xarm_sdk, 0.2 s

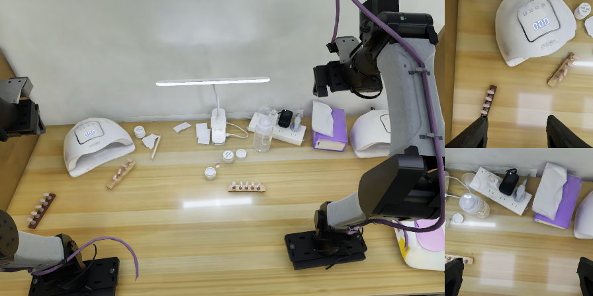R 269 -351 316, 47 0 -88, 0 -100 0, 90. L 264 361 281, 38 0 -92, -1 -100 0, 44. Camera -222 -15 781, 60 -8 -79, -13 -99 0
right.set_servo_cartesian([269.2, -351.4, 315.8, 179.8, -28.1, 0.2])
right.set_gripper_position(850)
left.set_servo_cartesian([264.5, 360.7, 280.6, -180.0, -22.6, -0.5])
left.set_gripper_position(420)

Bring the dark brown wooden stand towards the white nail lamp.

left.set_servo_cartesian([248.9, 374.8, 255.2, -178.4, -24.0, -5.6])
left.set_gripper_position(357)
